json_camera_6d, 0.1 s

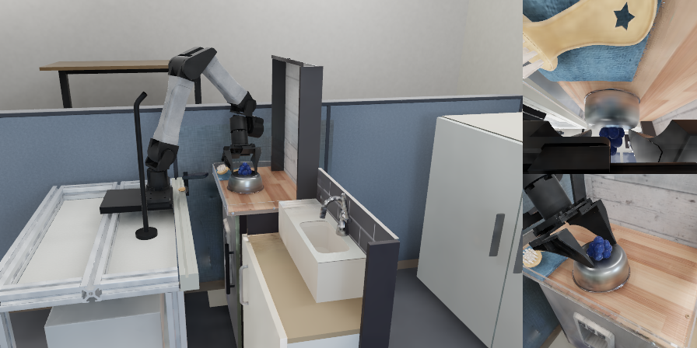R -54 -13 1379, 10 96 -25, 98 -5 19, 71. Camera 486, 0 -95 -32
{"arm": {"position": [-0.054, -0.013, 1.379], "rotation": [-0.172, 0.265, 0.949, 0.980, -0.047, 0.191], "gripper": 0.071}}

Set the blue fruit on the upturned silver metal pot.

{"arm": {"position": [-0.052, -0.017, 1.380], "rotation": [-0.168, 0.253, 0.953, 0.980, -0.059, 0.188], "gripper": 0.068}}
